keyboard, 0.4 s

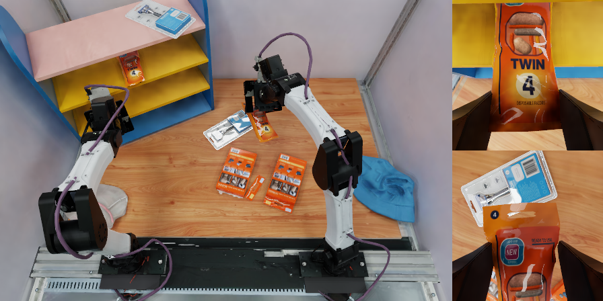R 87 798 637, -30 80 51, 95 22 23, 69. L -388 786 567, -38 54 75, 90 2 43, 65. Camera 965, -2 86 51, 100 2 0

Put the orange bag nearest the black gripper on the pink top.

R> x41 L> a9 f11 w19 x40
